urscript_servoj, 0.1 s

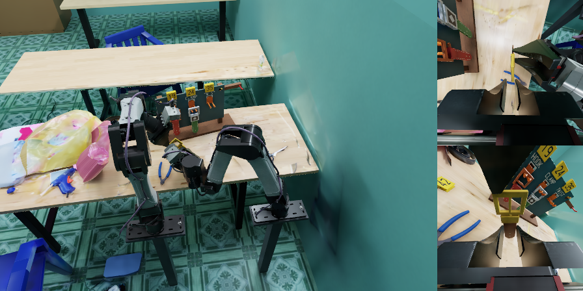R joints 71 116 39 72 55 -33, 276 99 100, 96 26 -4, 23 -77 59, 30. L joints 4 87 74 -71 41 80, 282 166 168, 12 -65 -75, -98 -20 1, 19. Camera -539 74 974, 69 -10 -72, -14 -99 0
servoj([1.2321, 2.0227, 0.6853, 1.2599, 0.9678, -0.5748]) # right
rq_move(168) # right
servoj([0.0768, 1.5268, 1.2879, -1.2360, 0.7175, 1.4041]) # left
rq_move(198) # left

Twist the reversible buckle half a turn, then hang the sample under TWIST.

servoj([1.1385, 1.9725, 0.6581, 1.1902, 0.8051, -0.4610]) # right
rq_move(206) # right
servoj([0.1140, 1.5333, 1.3403, -1.2339, 0.7045, 1.3278]) # left
rq_move(199) # left
